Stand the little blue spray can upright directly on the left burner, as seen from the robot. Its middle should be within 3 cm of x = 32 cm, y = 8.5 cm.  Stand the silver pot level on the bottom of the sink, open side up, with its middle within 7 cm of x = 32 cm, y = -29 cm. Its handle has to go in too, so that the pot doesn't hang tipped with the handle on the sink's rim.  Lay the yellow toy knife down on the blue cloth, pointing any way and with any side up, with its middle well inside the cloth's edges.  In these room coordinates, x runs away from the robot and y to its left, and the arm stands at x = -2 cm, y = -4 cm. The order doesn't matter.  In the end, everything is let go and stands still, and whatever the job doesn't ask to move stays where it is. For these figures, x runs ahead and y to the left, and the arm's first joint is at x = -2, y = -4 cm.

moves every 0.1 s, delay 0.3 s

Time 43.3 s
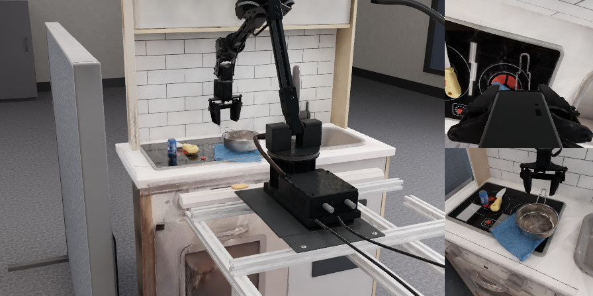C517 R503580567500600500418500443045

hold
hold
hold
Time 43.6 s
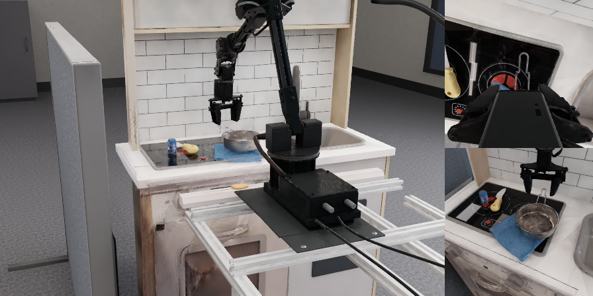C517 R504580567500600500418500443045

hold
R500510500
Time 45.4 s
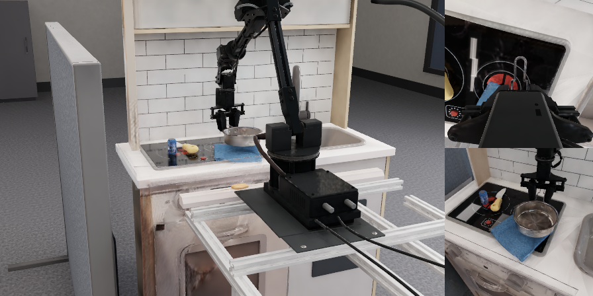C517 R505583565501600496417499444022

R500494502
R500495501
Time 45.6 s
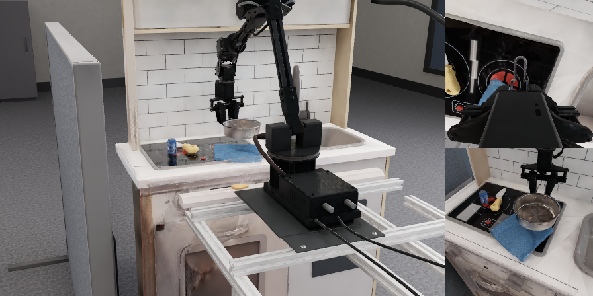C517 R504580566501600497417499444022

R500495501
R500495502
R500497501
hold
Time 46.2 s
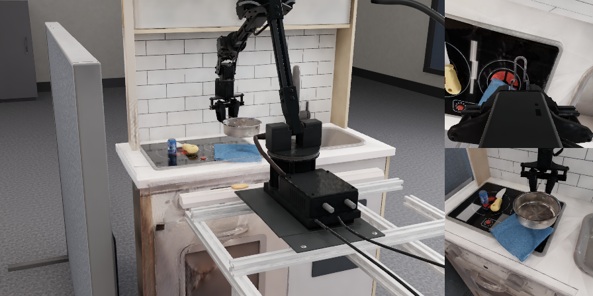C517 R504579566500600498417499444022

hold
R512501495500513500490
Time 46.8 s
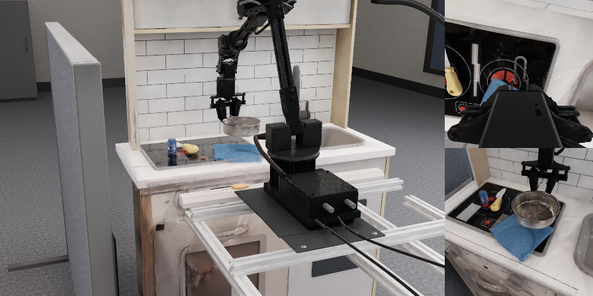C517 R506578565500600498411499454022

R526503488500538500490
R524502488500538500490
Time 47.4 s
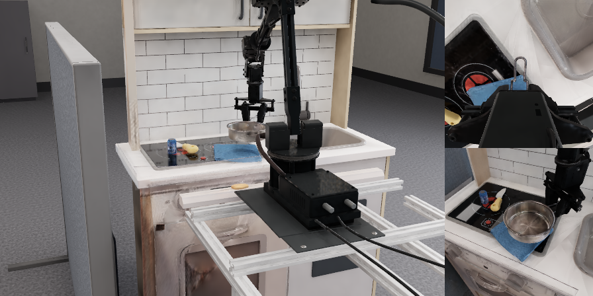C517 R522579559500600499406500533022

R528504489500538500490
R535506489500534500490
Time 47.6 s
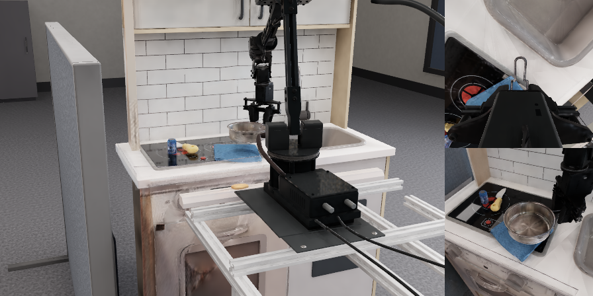C517 R527580557500600498419501558022

R540507490500530500490
R549510494500518500490
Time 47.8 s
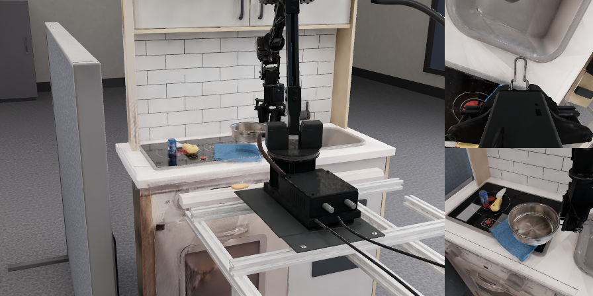C517 R532580555500600498438501578022

R554512497499506500490
R551513509
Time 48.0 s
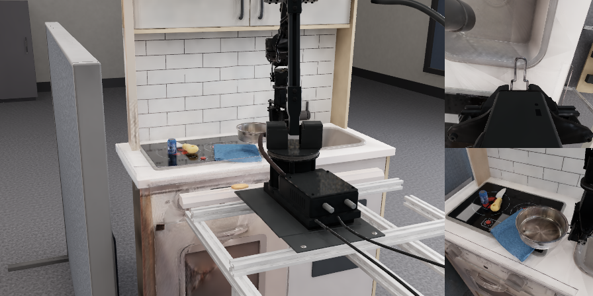C517 R537581554500600499452501588022

R545513520
R534510535
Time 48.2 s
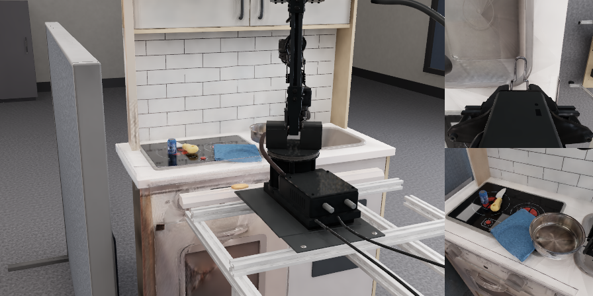C517 R548582553500600499466501594022

R525509543
R520509548
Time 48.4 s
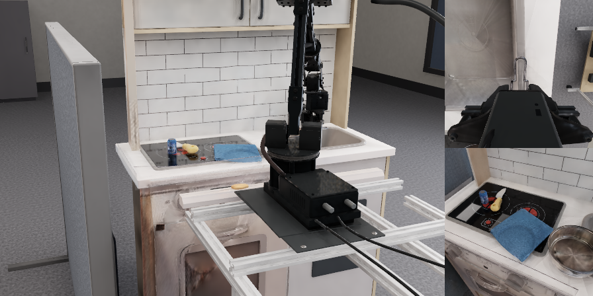C517 R558584556500600500467500594022

R517510547
R513518536
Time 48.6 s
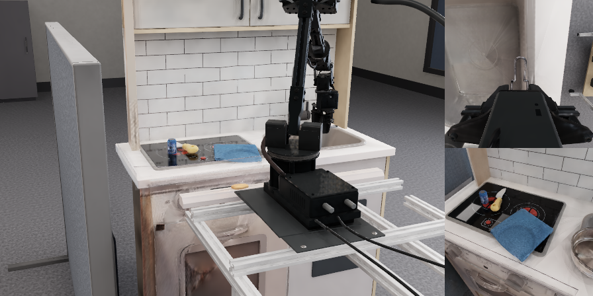C517 R565584563500600500468500595022

R509526526
R504538512
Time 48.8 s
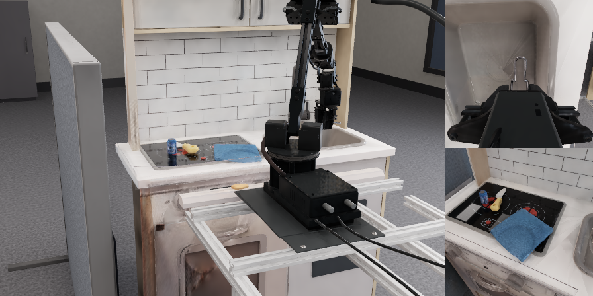C517 R568585573500600500468500595022

R500547504
R499543500
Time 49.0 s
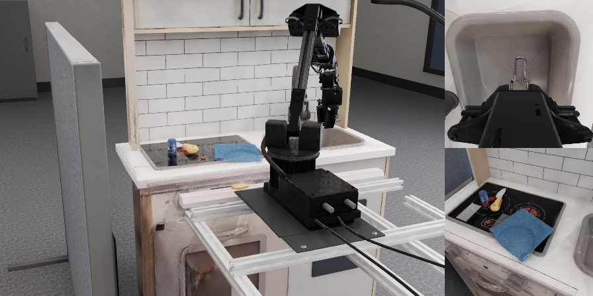C517 R570586579501600501468499595022

R498535498
R498524499
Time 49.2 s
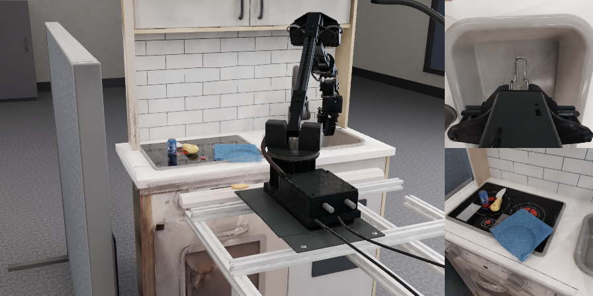C517 R572594582500600499468501595022

R498518499
R498511500500500500514
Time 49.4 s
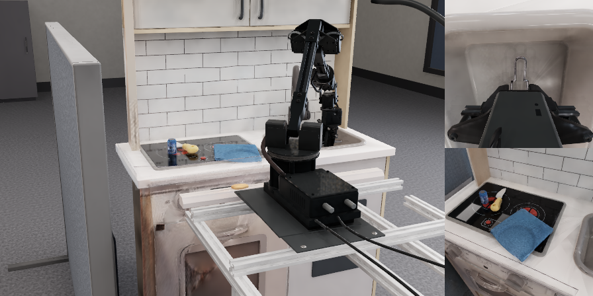C517 R572600582500600498468502595022

R498507500500500500514
R498505499500500501511
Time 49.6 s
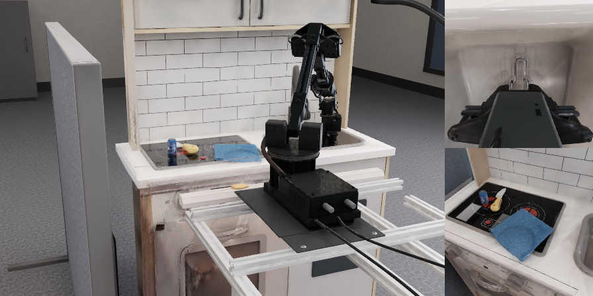C517 R572605582500600498468502595022

R498505499
R498505499
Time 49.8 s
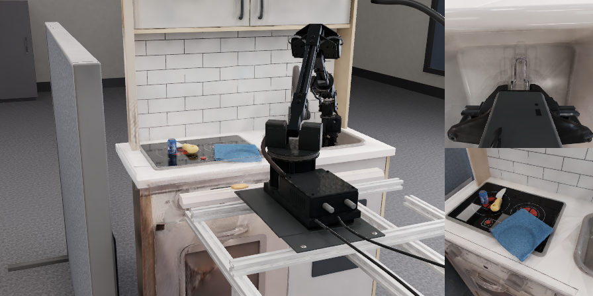C517 R572606582500600499468501595029

R498505499
R498504499
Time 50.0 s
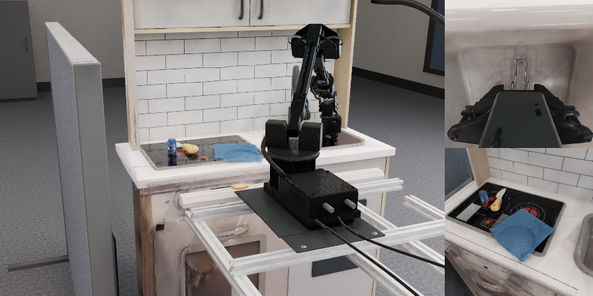C517 R572606582500600499468501595035

R499503500
R500501500
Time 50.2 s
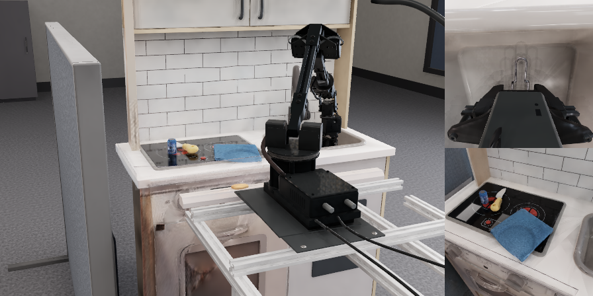C517 R572606582500600499468501595035

R499501499
hold
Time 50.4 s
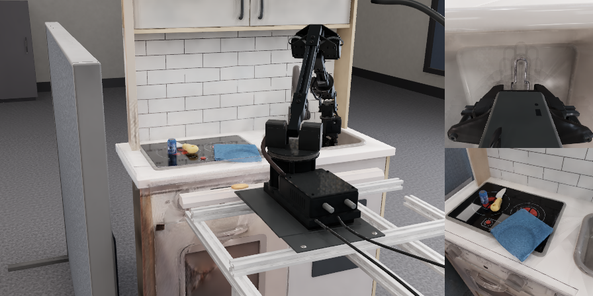C517 R572606582500600499468501595035

hold
hold
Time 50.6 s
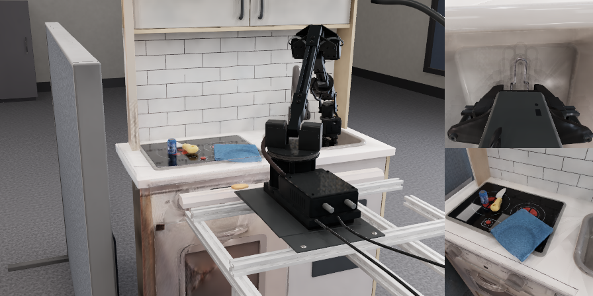C517 R572607582500600498468502595035

R500486501
R500473500
R498465493
R496460488
R489469472
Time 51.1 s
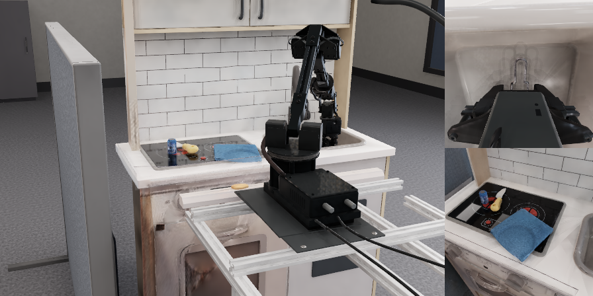C517 R572607582500600498468502595035

R485477460
R481480450
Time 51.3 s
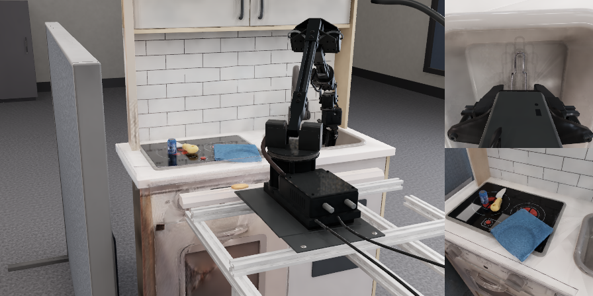C517 R572600582500600499468501595035

R480480447
R475480455501495499500
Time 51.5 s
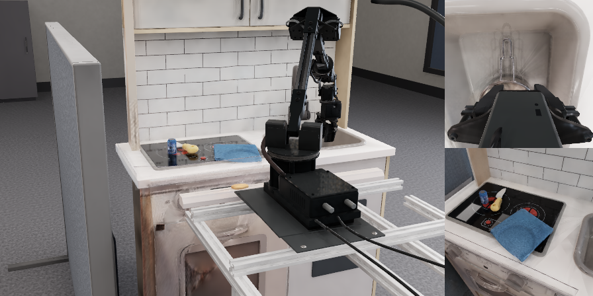C517 R569594574500600498467502595035

R469482464502489499500
R460484482503479499500
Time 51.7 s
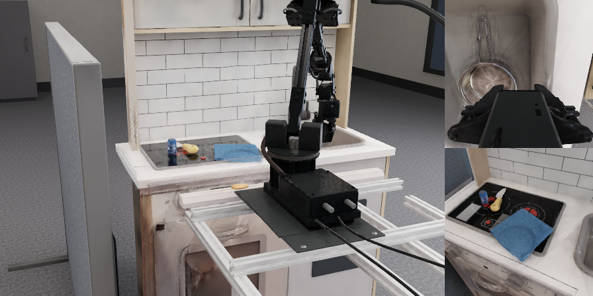C517 R565591564500600498467502594035

R451486495503472499500
R445488503505466499500
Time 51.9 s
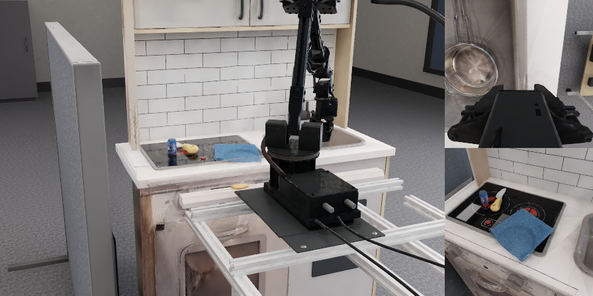C517 R561588556500600498465502594035

R442489503505462499500
R443491500504461499500
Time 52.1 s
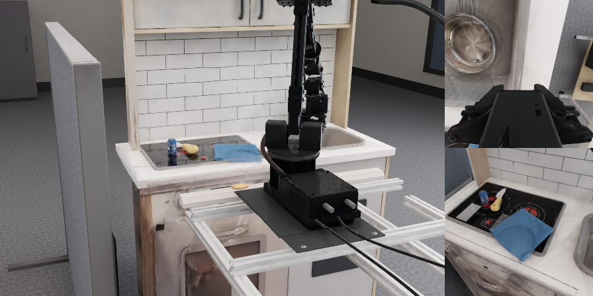C517 R554585553501600500450501587035

R445493497504461499500
R447495494504462500500
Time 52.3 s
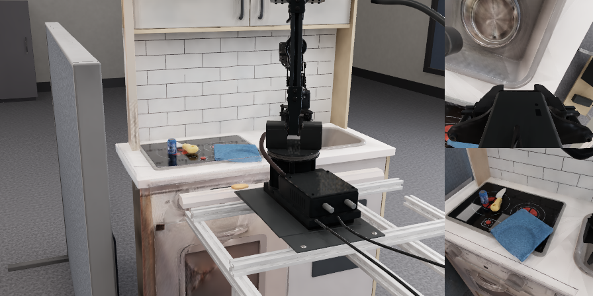C517 R543583553502600503430499571035

R448495492504462500500
R447495491504462499500
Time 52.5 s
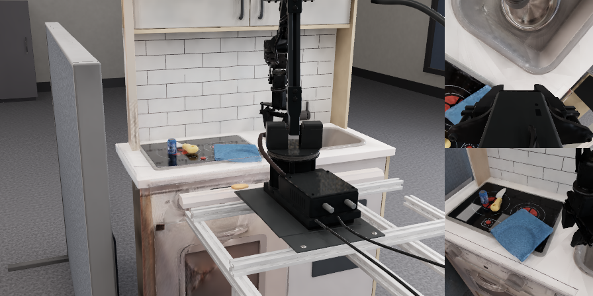C517 R533581554501600506413498549035

R446495491504462499500
R443494490504462500500
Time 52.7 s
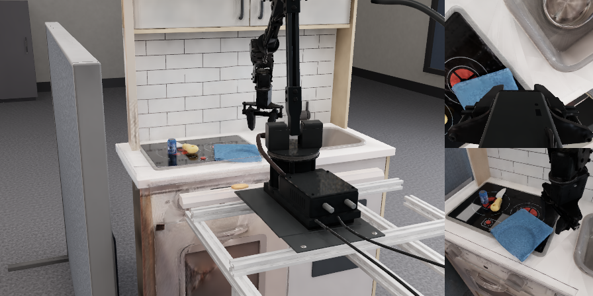C517 R525581553500600508405497531035

R441494491504462500500
R444497492504467500500
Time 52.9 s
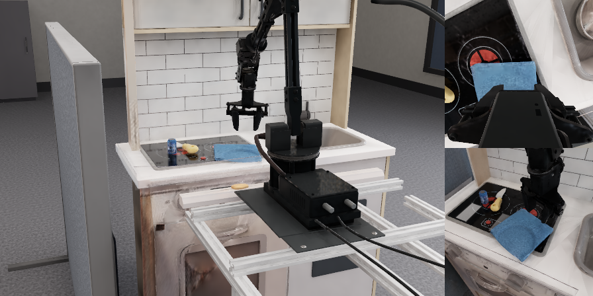C517 R513580551498599510400498497035

R448500492503472500500
R464509493501480500500
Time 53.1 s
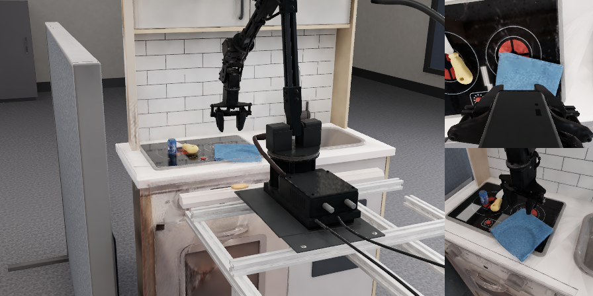C517 R503579549496599511404499471035

R476515495501486500500
R489511498500493500500
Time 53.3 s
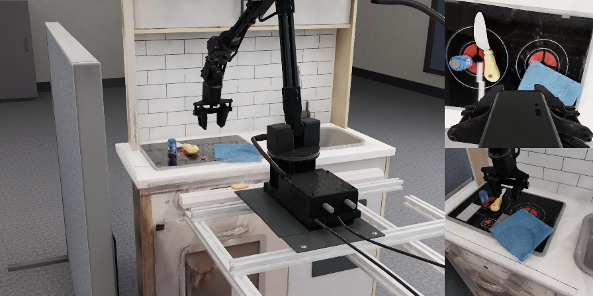C517 R493578548493599513413500451035

R495504499
R498500500
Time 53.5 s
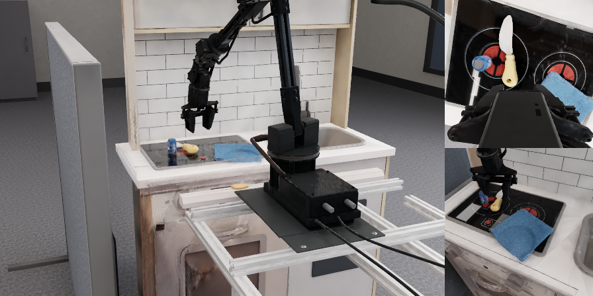C517 R486580547491599513420501440035

R498500500
R498500500
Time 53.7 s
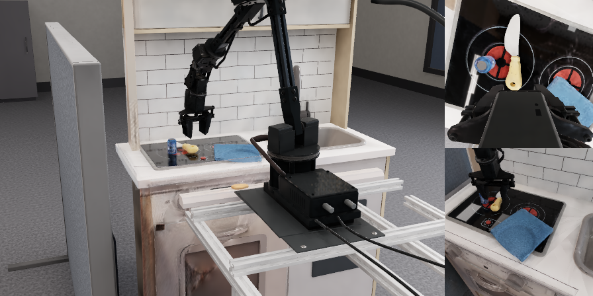C517 R485582546491599513423501437035

R498500500
hold
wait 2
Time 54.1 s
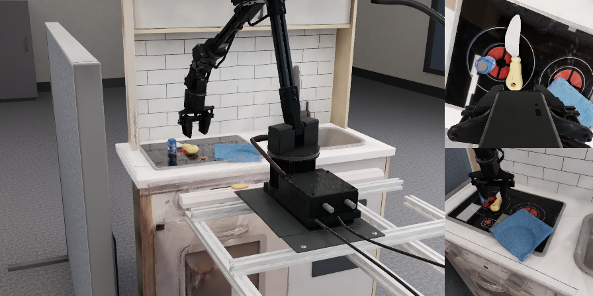C517 R485582546491599513423501437035

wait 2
R498510500500500500505
R496519500500500500505
R498524499
R500524498
